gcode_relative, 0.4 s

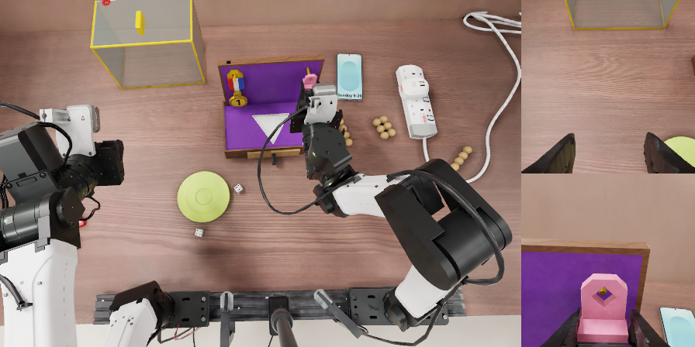R 445 -73 177, 100 5 -2, 5 -100 1, 26. L 295 314 228, 70 2 -72, 3 -100 0, 43. Camera 63 33 785, 30 0 -95, -1 -100 -1

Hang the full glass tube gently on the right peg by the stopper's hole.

T1 G91 G1 X5.3 Y-3.3 Z-1.4 A0.0 B0.0 C0.0 S14.5
T2 G91 G1 X0.0 Y0.0 Z0.0 A0.0 B0.0 C0.0 S44.4
